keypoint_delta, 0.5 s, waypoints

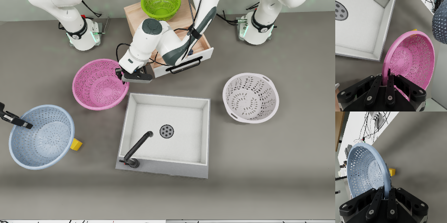R -626 800 231, 49 84 -23, -76 54 37, 12. L -231 837 458, -46 88 -11, -86 -48 -18, 13. Camera 1026, -3 94 34, 100 4 0

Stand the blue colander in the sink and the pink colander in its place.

R500500500491506504509494496 L426570509512507508490494501
